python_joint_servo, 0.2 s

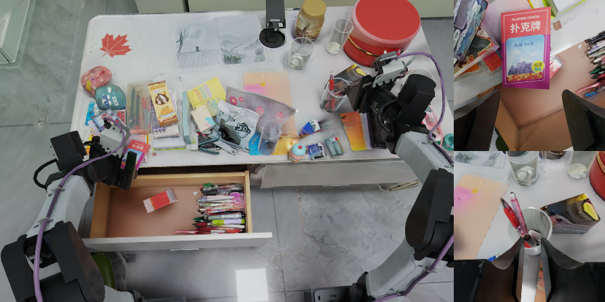R joints -16 112 71 18 -33 -9, 534 -321 609, 89 31 -32, 31 -95 -7, 20. L joints 18 100 57 -18 29 39, 377 320 518, 56 -33 -76, -48 -88 2, 74. Camera 56 51 1362, 39 -2 -92, -6 -100 0
right.servo_j([-0.281, 1.947, 1.232, 0.319, -0.576, -0.151])
right.gripper.move(0.020)
left.servo_j([0.316, 1.740, 0.995, -0.307, 0.503, 0.676])
left.gripper.move(0.074)

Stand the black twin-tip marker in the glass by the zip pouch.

right.servo_j([-0.305, 1.831, 1.149, 0.336, -0.624, -0.193])
right.gripper.move(0.019)
left.servo_j([0.297, 1.799, 1.004, -0.218, 0.488, 0.630])
left.gripper.move(0.075)
